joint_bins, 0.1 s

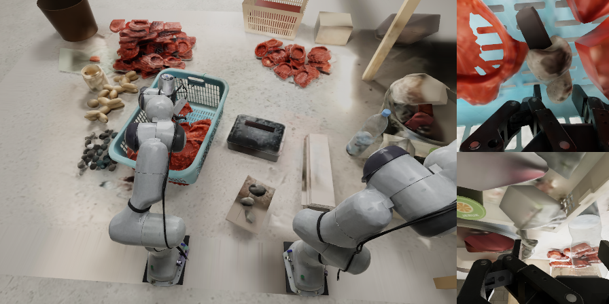R joints -36 3 -28 -123 58 129 -106, 375 -787 280, 69 3 -72, -5 100 -1, 88. L joints -1 58 15 -70 2 127 -68, 742 468 15, -2 24 -97, -95 29 9, 42. Camera -199 13 1167, 53 4 -85, 6 -100 -1

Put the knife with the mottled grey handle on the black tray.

128 128 128 128 128 128 128 255 128 128 128 128 128 128 128 6
